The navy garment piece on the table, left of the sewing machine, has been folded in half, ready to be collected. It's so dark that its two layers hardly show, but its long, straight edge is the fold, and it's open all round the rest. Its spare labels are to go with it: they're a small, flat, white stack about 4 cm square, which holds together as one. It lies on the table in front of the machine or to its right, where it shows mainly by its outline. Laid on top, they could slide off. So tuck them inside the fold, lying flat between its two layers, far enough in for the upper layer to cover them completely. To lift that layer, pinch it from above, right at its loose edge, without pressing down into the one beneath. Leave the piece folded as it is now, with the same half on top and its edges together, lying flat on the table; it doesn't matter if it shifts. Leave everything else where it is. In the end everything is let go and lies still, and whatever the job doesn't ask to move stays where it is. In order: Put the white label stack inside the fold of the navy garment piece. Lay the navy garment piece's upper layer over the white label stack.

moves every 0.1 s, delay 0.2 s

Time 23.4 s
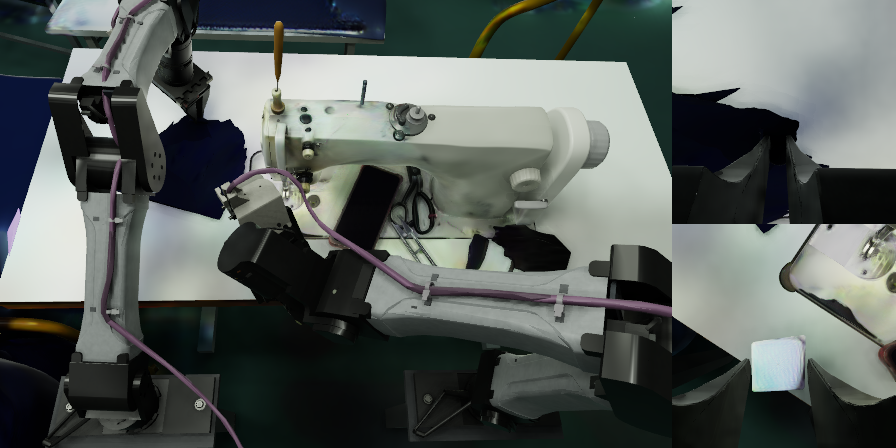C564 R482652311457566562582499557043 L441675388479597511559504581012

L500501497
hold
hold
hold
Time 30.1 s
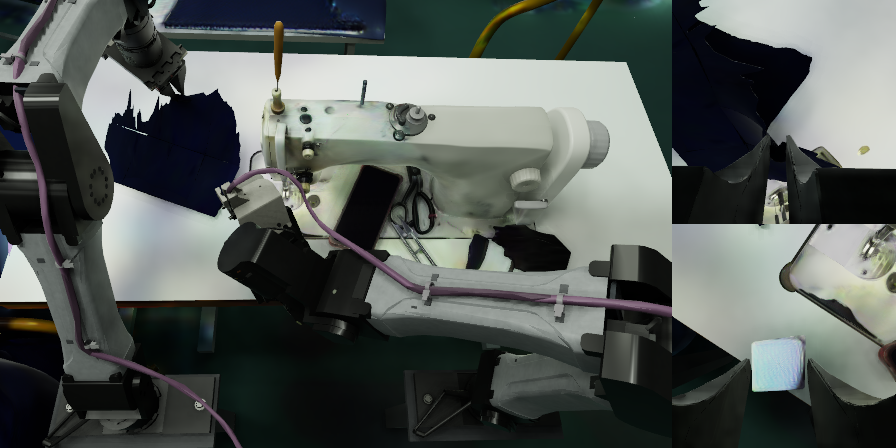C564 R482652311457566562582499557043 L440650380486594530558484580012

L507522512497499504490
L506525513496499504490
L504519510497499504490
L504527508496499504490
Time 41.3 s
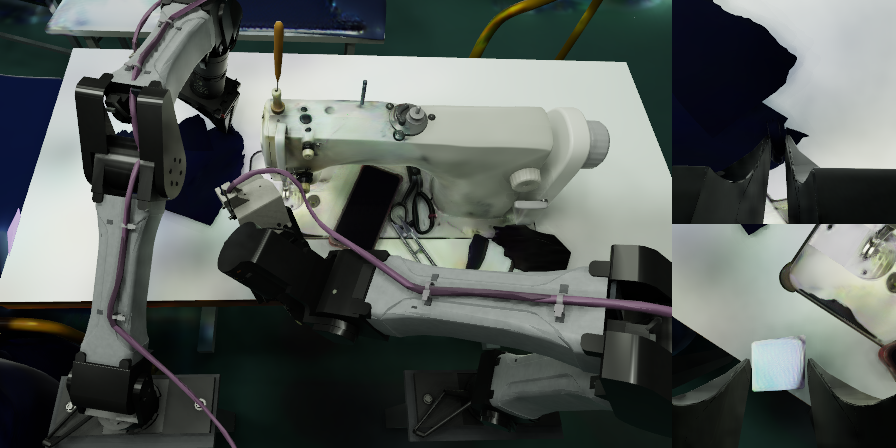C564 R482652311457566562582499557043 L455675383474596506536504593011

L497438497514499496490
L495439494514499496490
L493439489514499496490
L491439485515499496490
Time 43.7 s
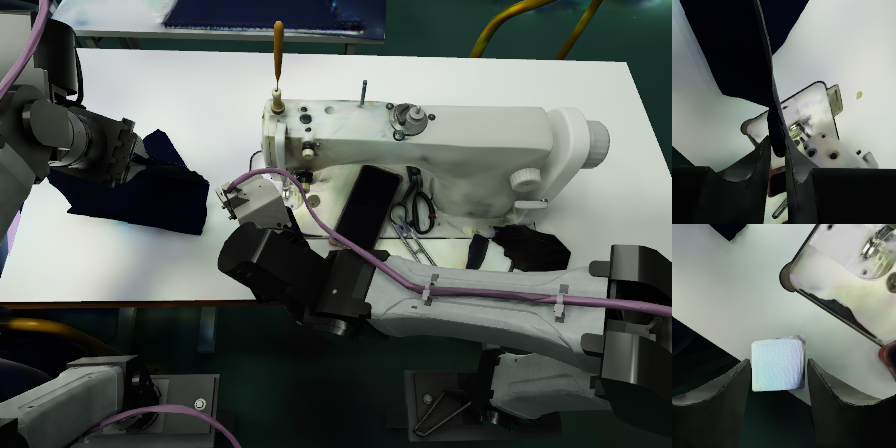C564 R482652311457566562582499557043 L439631331488586549530456585010

L489498469508502500491
L491498474507502500491
L492498474508503501491
L492503471508504500491
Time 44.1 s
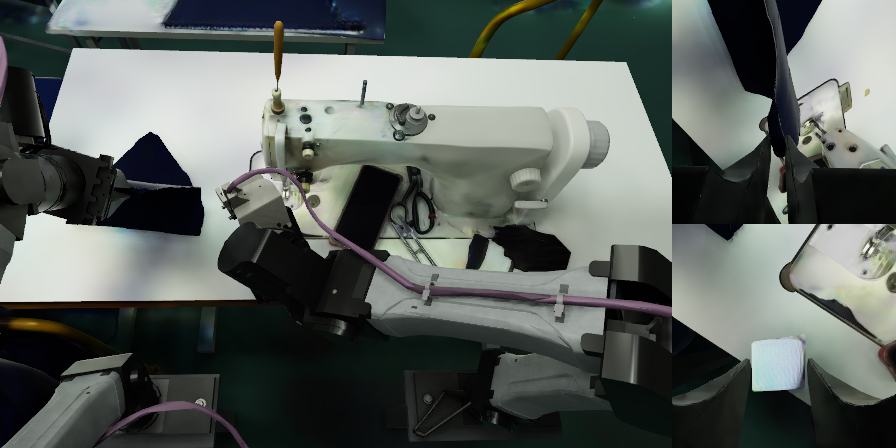C564 R482652311457566562582499557043 L436632323488584553528452583010

L493503475507503500491
L495503477507505501491
L496505479507505501491
L496508478507505501491
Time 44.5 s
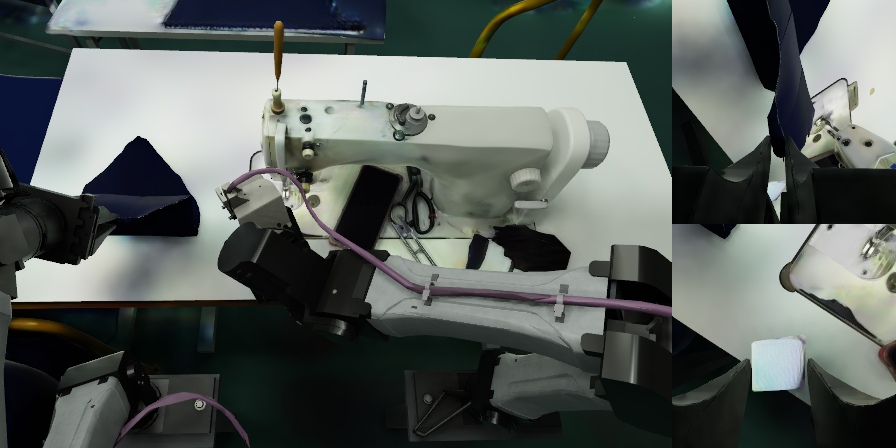C564 R482652311457566562582499557043 L432634314489582556526448581010

L499502487507505501491
L501500490506506501491
L501501491505506501491
L501502491506505501491
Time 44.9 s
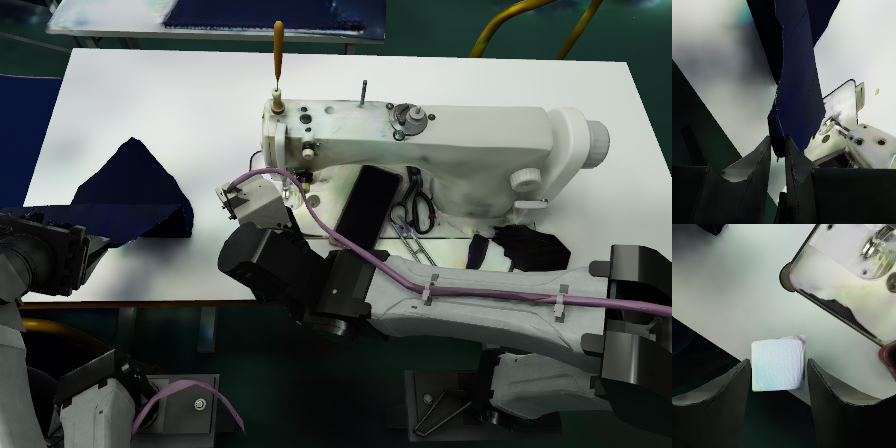C564 R482652311457566562582499557043 L430638307488580559526445579010

L501500493506505502491
L501499494506505502491
L501499495506504502491
L501499495506504502491
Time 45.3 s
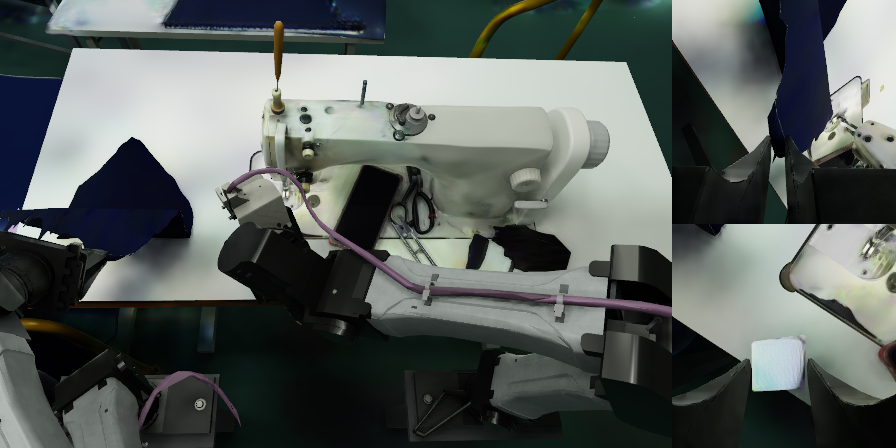C564 R482652311457566562582499557043 L429640304490579561526443578010

L501499495505504502491
L501498497505504502491
L501496499505504503491
L502495501505503503491
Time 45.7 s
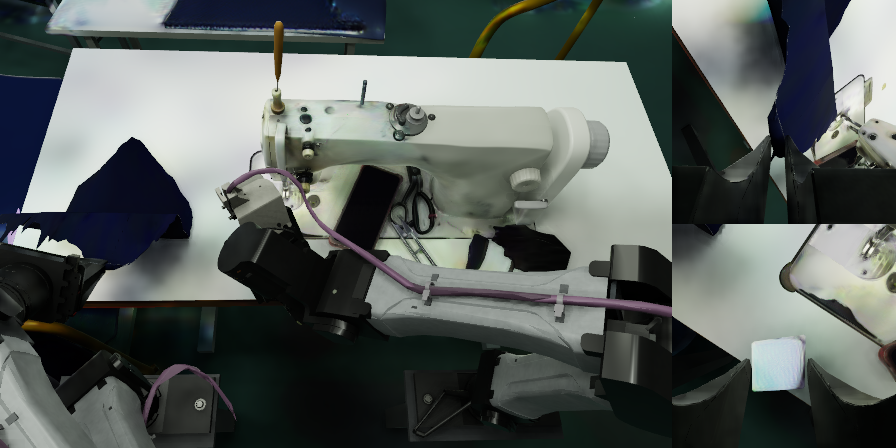C564 R482652311457566562582499557043 L429642301491578562526442577010

L502494502504503502491
L502494502504502502491
L502494502504502502491
L502494502504502501491
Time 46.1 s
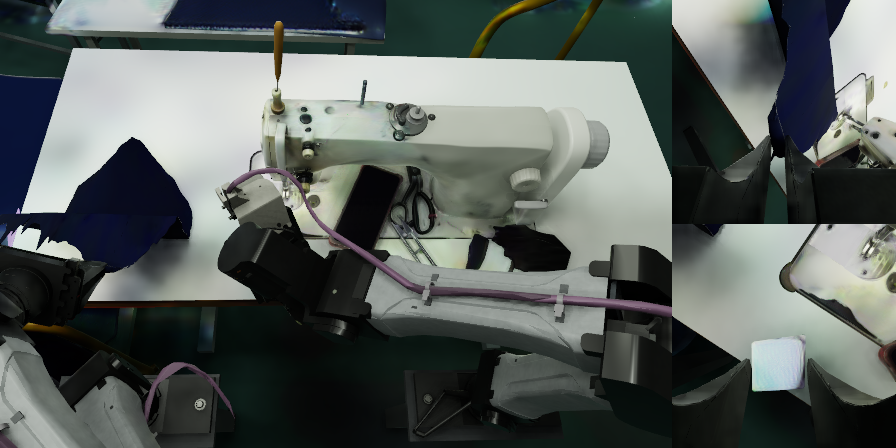C564 R482652311457566562582499557043 L428642301491578563528442576010

L501496502
L501497501
L501498501
hold
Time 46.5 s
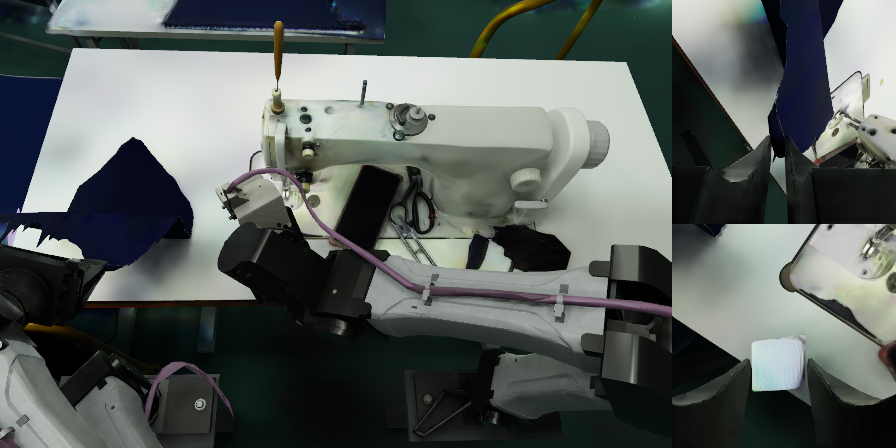C564 R482652311457566562582499557043 L429641301491576565529440574010

hold
hold
R493499503500499500490 L493499498500505501491
R485498507500497500490 L487499497500510501491
R478497509500495500490 L483499496500515501491
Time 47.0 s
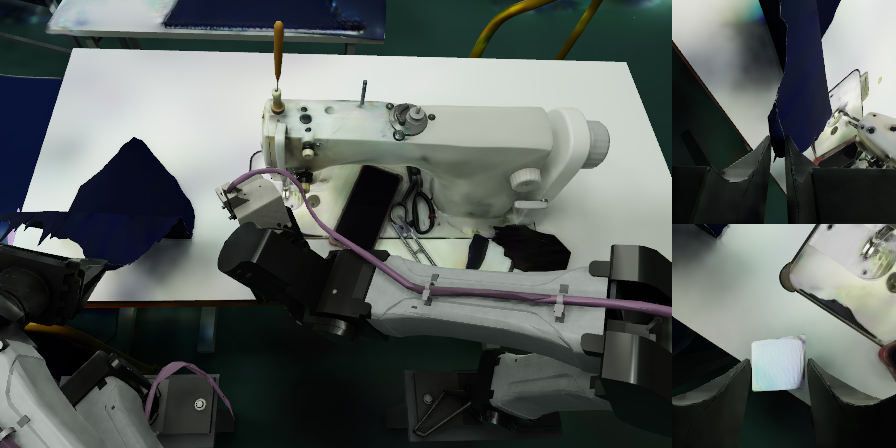C564 R482652311457566562582499557043 L429641301492575566529439574010

R473496510500494500490 L481495498501520503491
R474497512500494500490 L481492499503522505491
R475497513500493500490 L480492500504523506491
R476498514500493499490 L480493501504522506491
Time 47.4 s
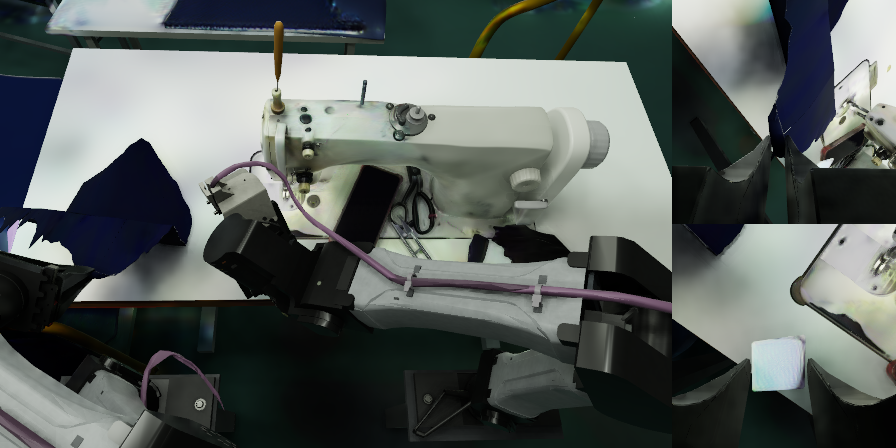C564 R477651313455566560580500560043 L424643299502577563534440572010

R477499515500493499490 L479494501504522506491
R477500516500493499490 L479495502504521505491
R479501517500493500490 L478496502503520505491
R481502517500493500490 L479496503503519505491
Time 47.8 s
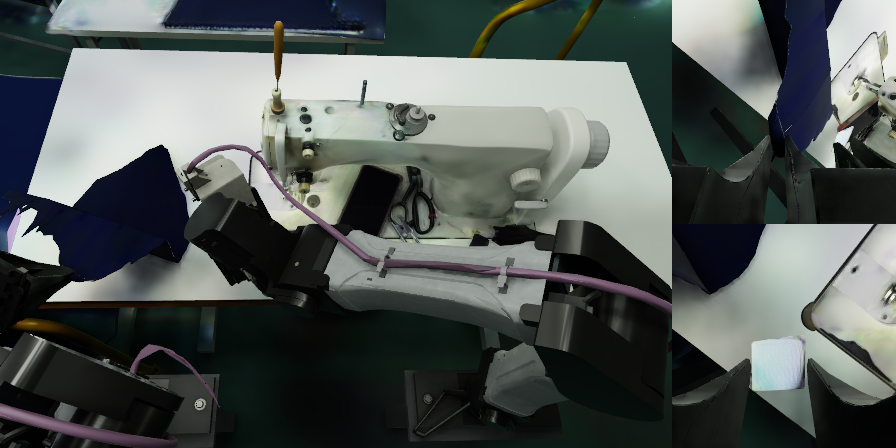C564 R471651317453566558577499564043 L418642298516576563547439563010

R483502516499493500490 L480496503503516505491
R485502514499494499490 L483497502503513505491
R488502509500495500490 L488497501502509504491
R489502507500496500490 L489497502502507503491
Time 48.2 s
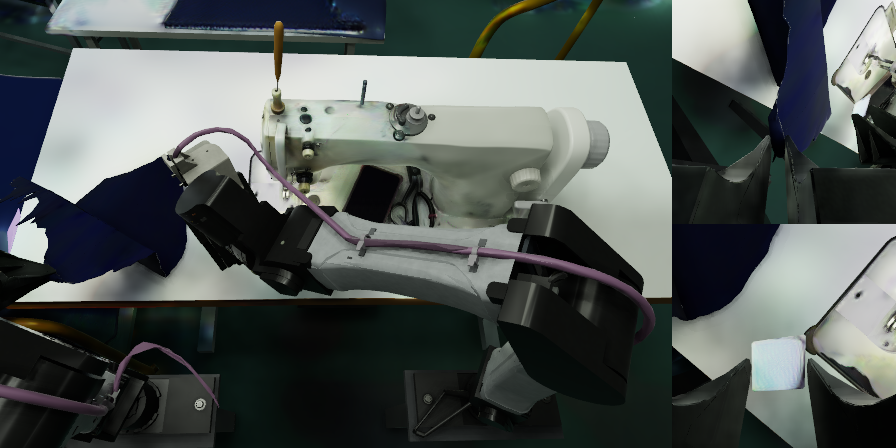C564 R466651323450566556574499567043 L413642299526575560559438552010

R490503507500496500490 L489497502501507502491
R490503510499496499490 L489497502501507502491
R489502511499496500490 L489497503501507502491
R489501510500496500490 L489497503501507502491
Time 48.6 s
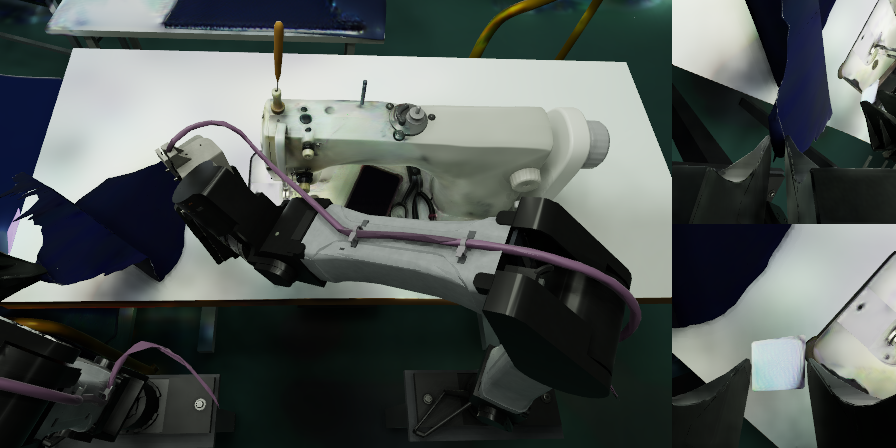C564 R464651324448566555572499569043 L410642299530575559564438547010

R491503507499497499490 L491498502500505501491
R493503504 L493498502500504501491
R494503504 L495498501
R496503503 L496498501
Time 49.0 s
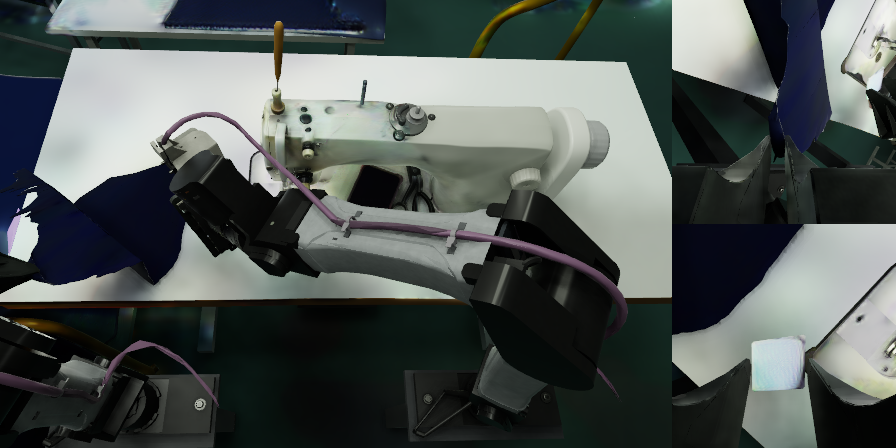C564 R462651327447566554571500570043 L408642299533575558566438542010

R496503503 L497498501
R496504503 L497498501
R497503502 L497499501
R498502501 L498500500
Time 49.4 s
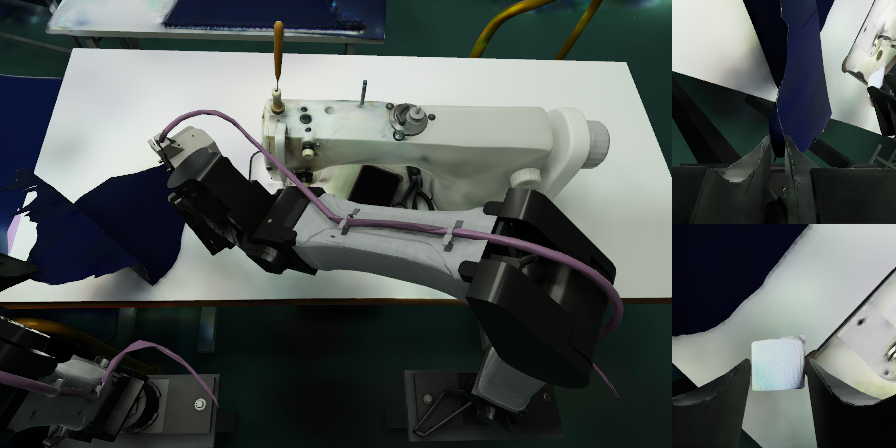C564 R462651327447566553571500571043 L407641300533575558567438541010

hold
hold
hold
hold
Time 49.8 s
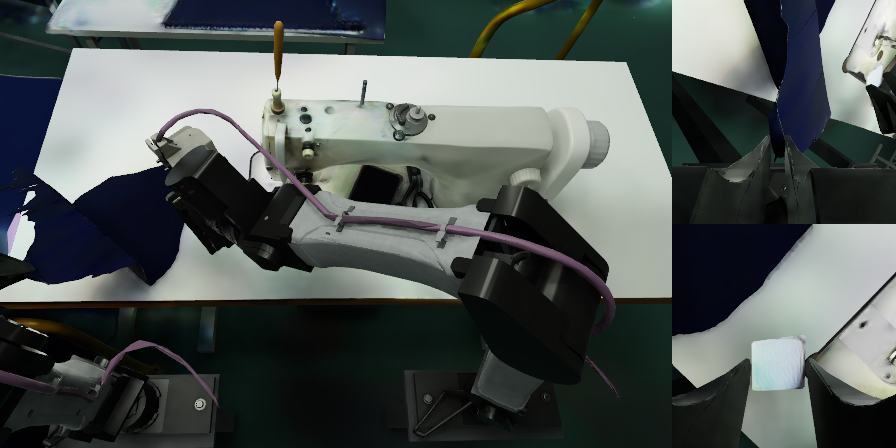C564 R461651328447567552570500571043 L407641300533575558567439542010

R487506502501496501490
R473511505501492501490
R472512504501492500490
R469513503500491500490
R464510503501489502490
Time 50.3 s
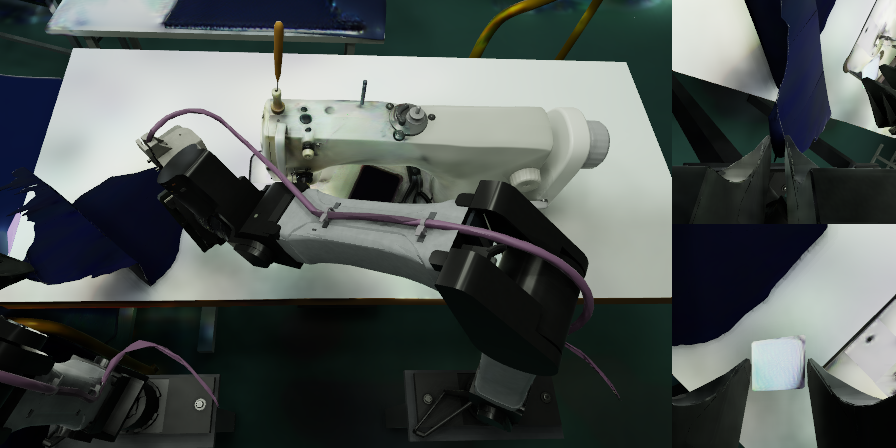C564 R456654329445566551567499574043 L407641300533575557567439542010

R467507502501490502490
R468512501501489501490
R465514503501489501490
R466518506501492501490
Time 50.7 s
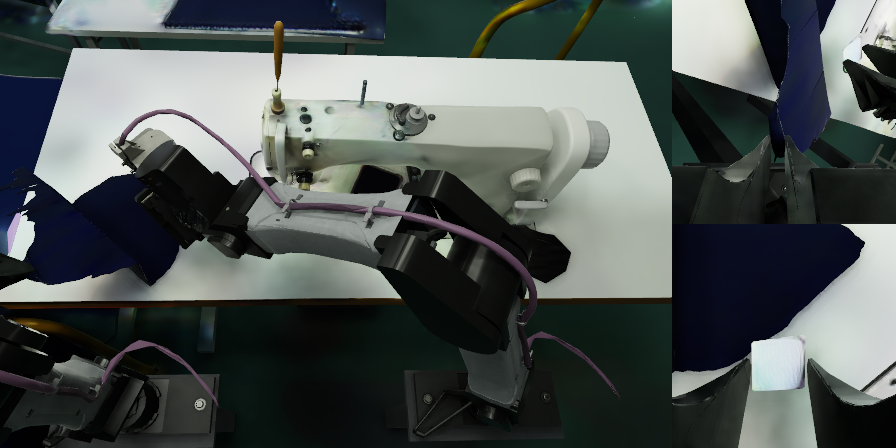C564 R445659332440566546560499580043 L407641300533575557567439542010

R470521507500494501490
R474521508500497501490
R475520509
R481516507
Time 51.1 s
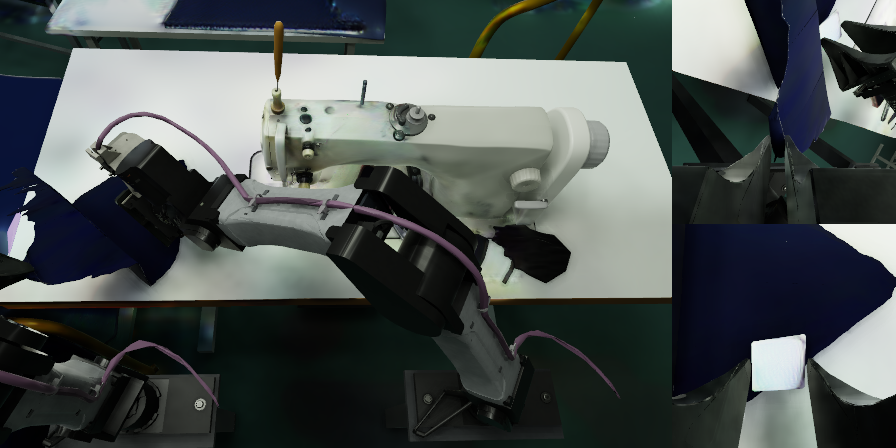C564 R436665335438566542555499583043 L407641300533575557567439542010

R485512505
R490506502
R493503501
R496503499
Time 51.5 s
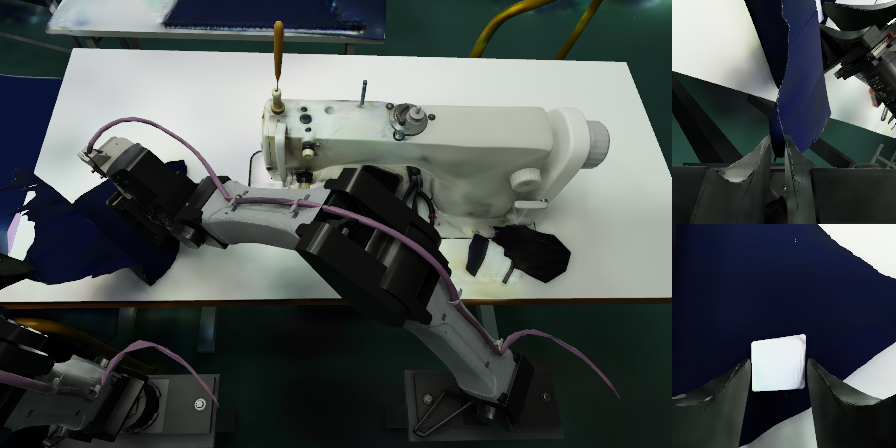C564 R431671337437566541554499584043 L407641300533575557567439542010

R497502499
R497502499
R497502499
R498502498500499500514
R499502498500499500514
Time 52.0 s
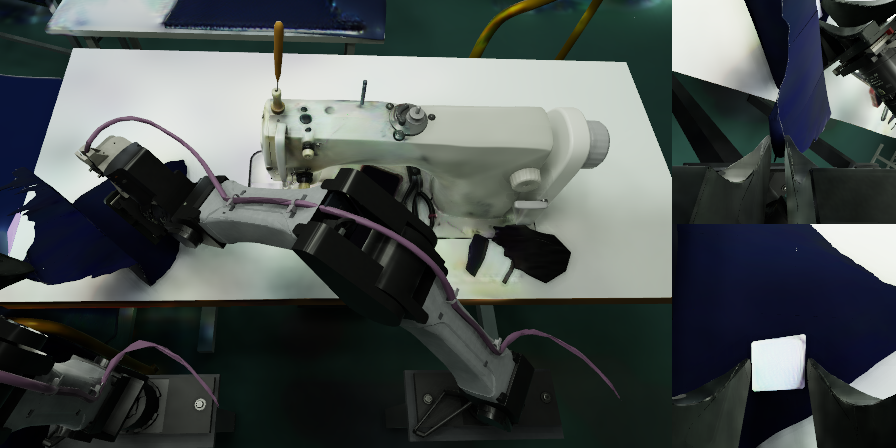C564 R430671338437565541554500584043 L407641300533575557567439542010

R499502498500499500513
R500502499
hold
hold
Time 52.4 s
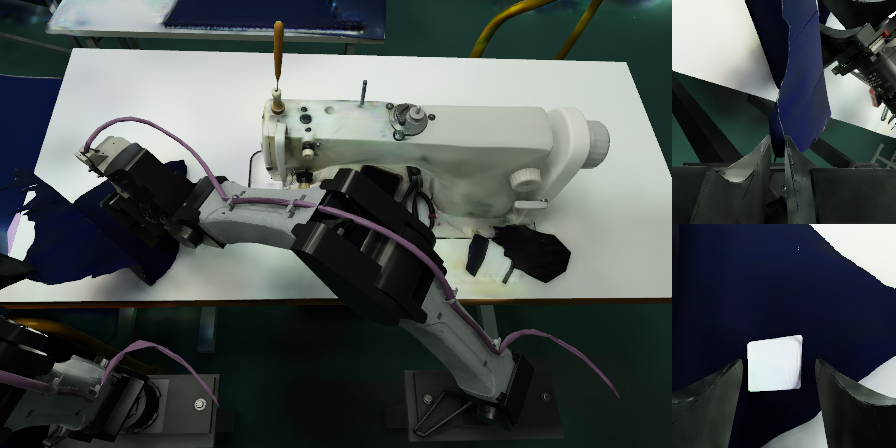C564 R429671338436565541554500584055 L407641300533575557567439542010

hold
R504497497
R508493495
R518483488
R528473482
R535467478500501499500
R534461478501502502500
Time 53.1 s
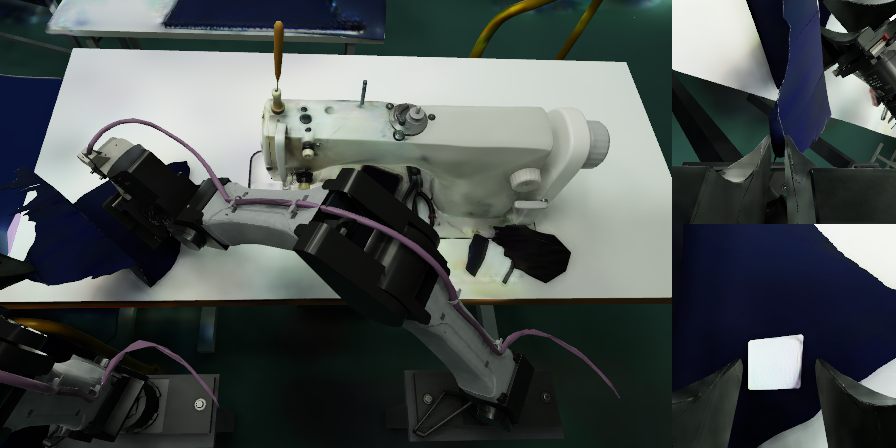C564 R432671336436566541554500584056 L407641299533575557567439542010

R526463482501502503500
R526467479501503503500
R529472476501504503500
R530475476501505503500
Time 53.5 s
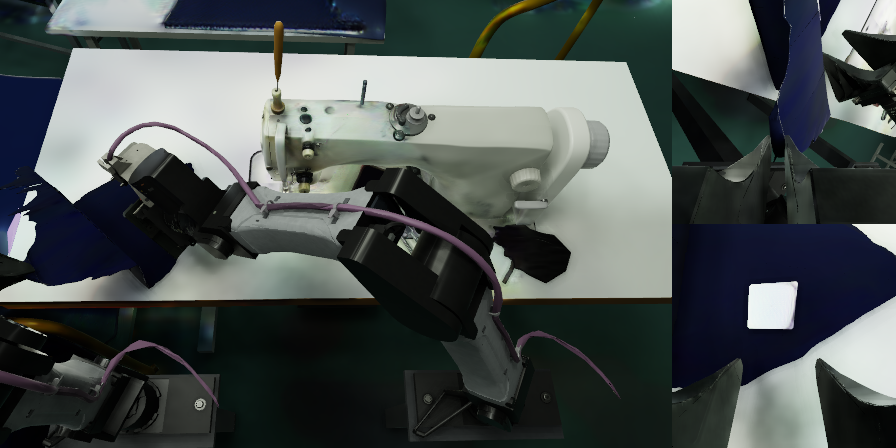C564 R442665331438567540553499585056 L407641299533575557567439542010

R532472479502506503500
R535473480502507503500
R534475481502507503500
R536477482502508504500
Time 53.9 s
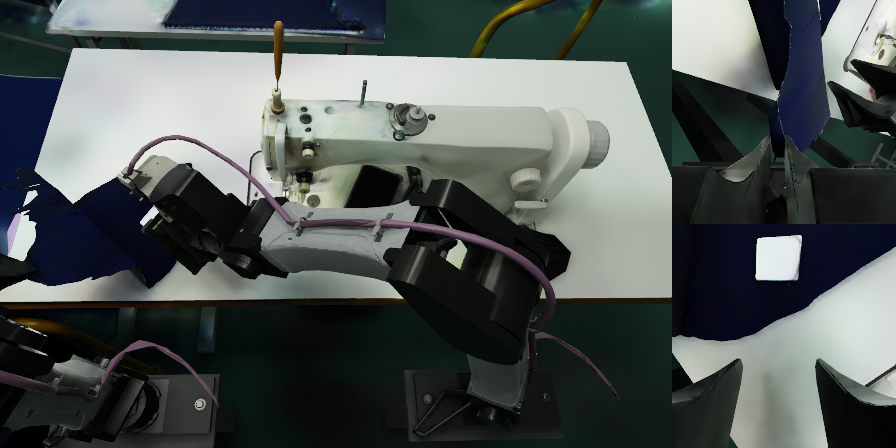C564 R452661323438568540554499584056 L407641299533575557567439542010

R538481484502508503500
R538483486502508503500
R526485491502507503500
R522487493501506503500
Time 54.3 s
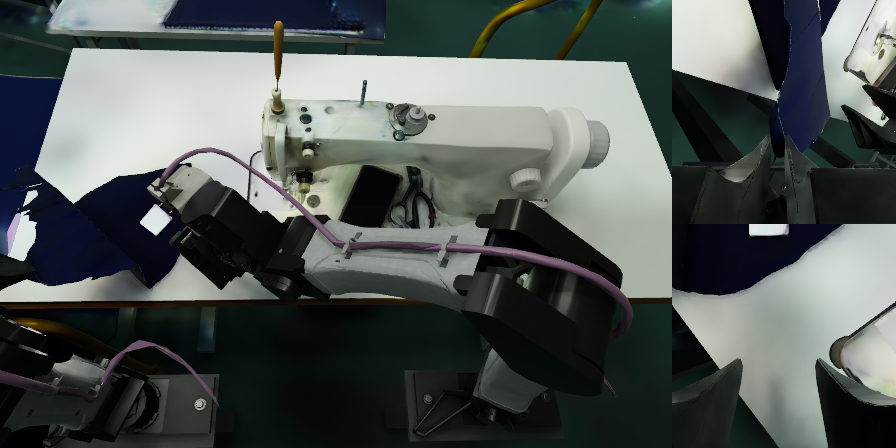C564 R463658317440567543558499582056 L407641299533575557567439542010

R521489493501506502500
R523490493501506502500
R521490494501506502500
R519492494501505502500
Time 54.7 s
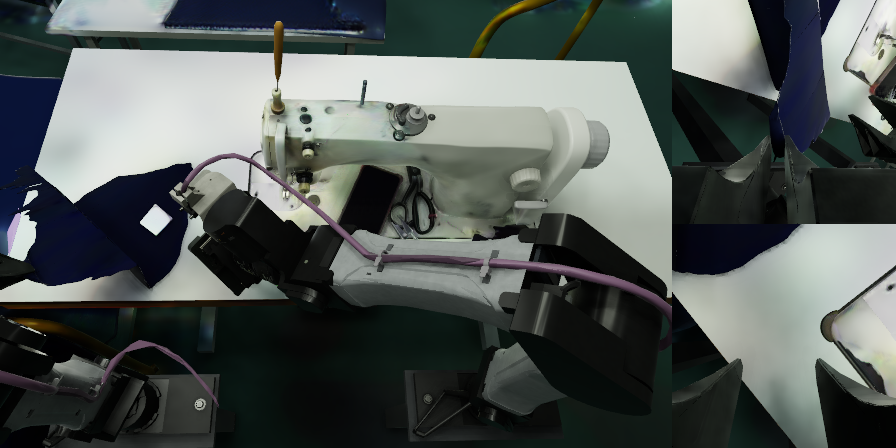C564 R469656315440566545560499580056 L407641299533575557567439542010

R518493495501505501500
R517493495501505501500
R516493495501505501500
R516493495501505501500
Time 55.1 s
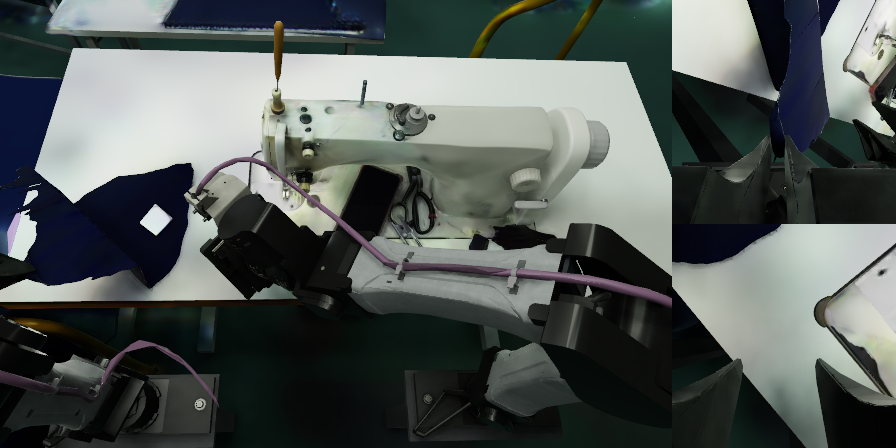C564 R473655314441566547562499579056 L407641299533575557567439542010

R515494496501504501500
R512494497501504501500
R510494497501503501500
R509495498501503501500
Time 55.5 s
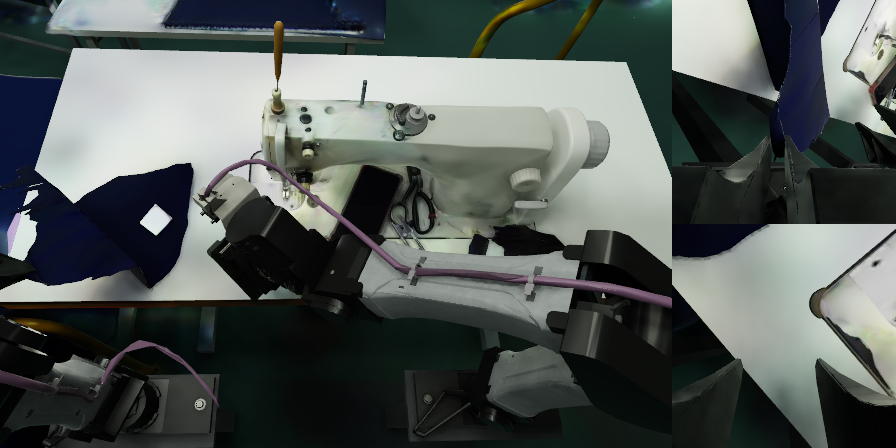C564 R476655313442566548563499578056 L407641300533575557567439542010

R509495498501503501500
R509495498501503501500
R509495498501503501500
R506495498500503501500
R503498499
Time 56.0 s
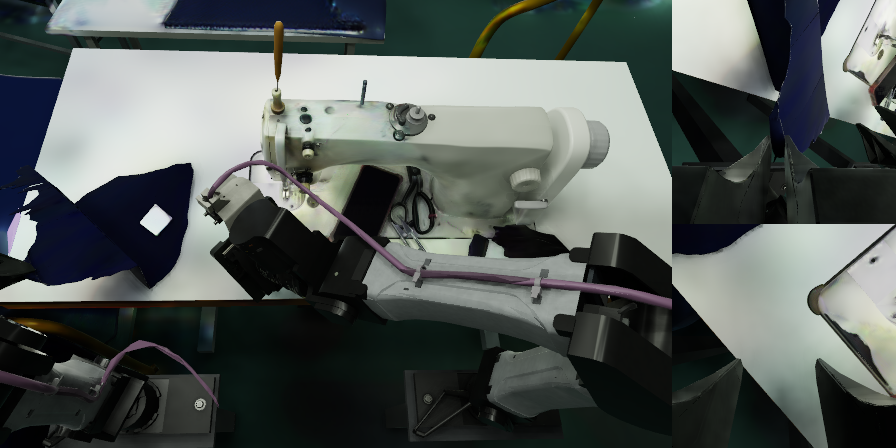C564 R477654313442565549563499577056 L407641300533575557567439542010

hold
hold
hold
hold
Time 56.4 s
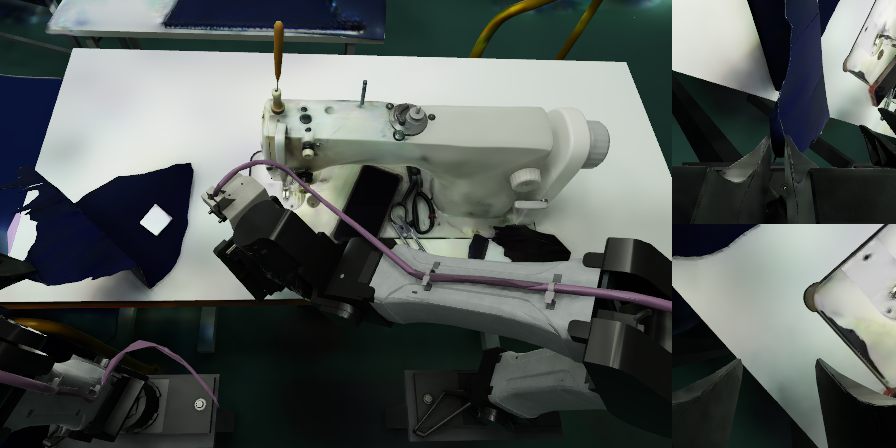C564 R478653313442565550565499576056 L407641300533575557567439542010

hold
L506487507498497502491
L512475514497495505491
L519467521495492507491
L520465524494488509491
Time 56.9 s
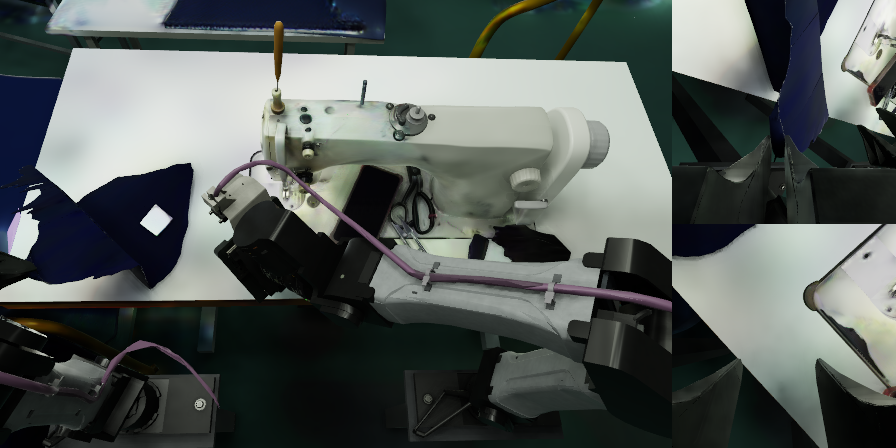C564 R478653313443565550565499576056 L409639301533576556567439542010

L521471526494486508491
L521476527493484506491
L513484518494485503491
L513489519494485504491
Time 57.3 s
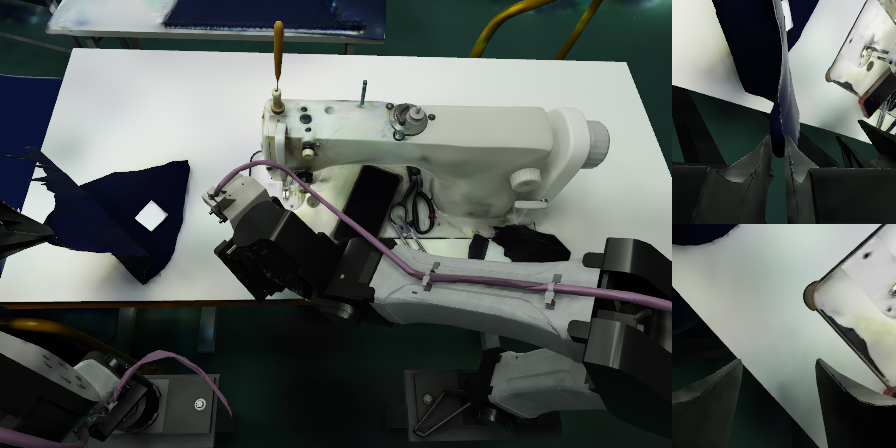C564 R478653313443565550565499576056 L416631309524580554571447546010

L515493523494487506491
L512493519495489506491
L511495520495489506491
L513498524495490508491
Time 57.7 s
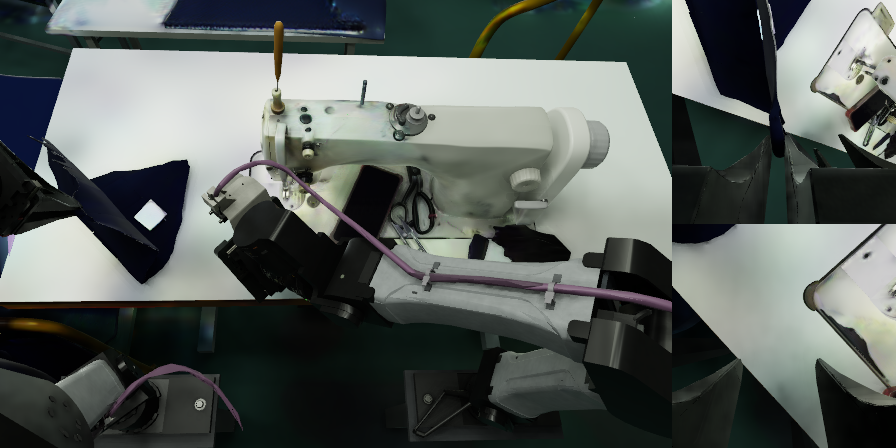C564 R478653313443565550565499576056 L424629317518584550569453554010

L510498521497492507491
L509504522496490507491
L511507526496490508491
L508505522497492507491
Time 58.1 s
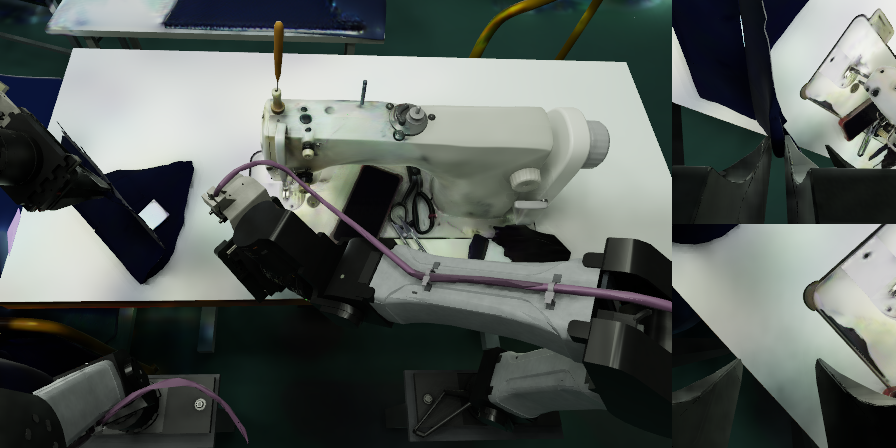C564 R478653313443565550565499576056 L431629324513587547570458558010

L507507523496491508491
L509509526497492509491
L507507523498493508491
L506511522498492508491
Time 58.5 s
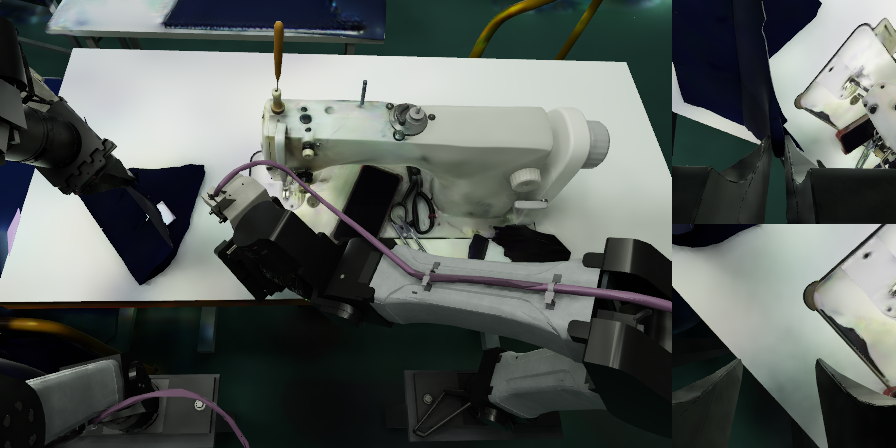C564 R478653313443565550565499576056 L437633330508591541570465562010

L508514526498492509491
L505511522499494509491
L504515521498493509491
L506517524498493510491
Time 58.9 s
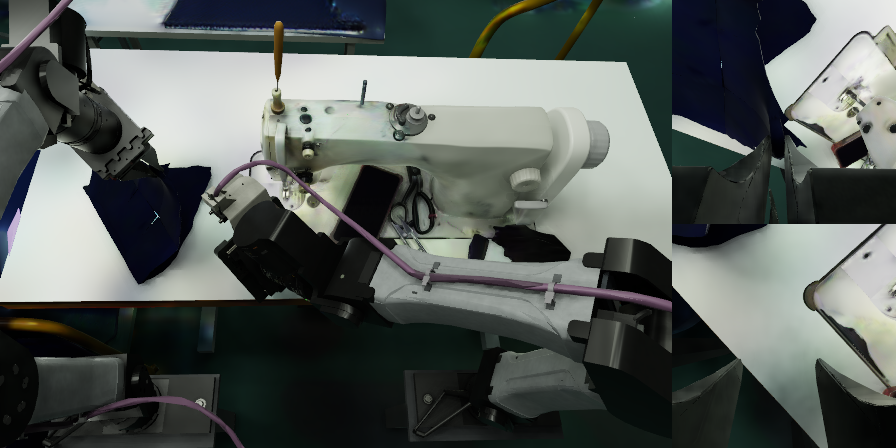C564 R478653313443565550565499576056 L443639337504593536571472565010

L504513522499495509491
L503518521499495509491
L504520522499495509491
L503515520500496508491
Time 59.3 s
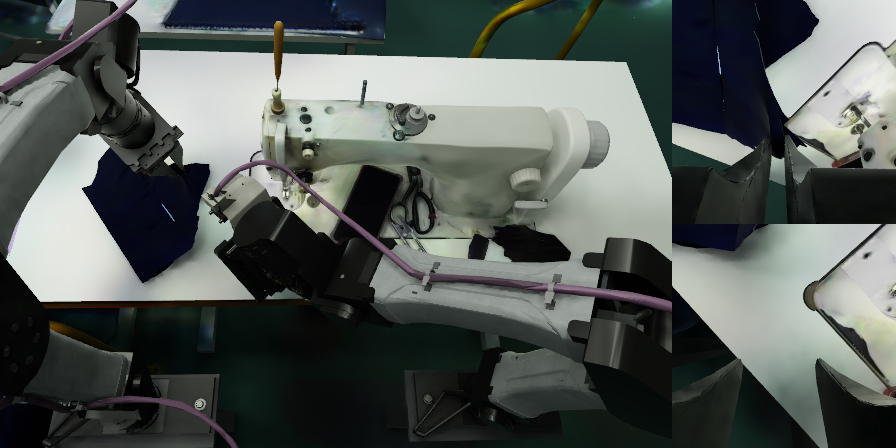C564 R478653313443565550565499576056 L447646342498595530571480567010

L502520517499496508491
L501522517500496509491
L502529517498497510491
L501533515497497510491
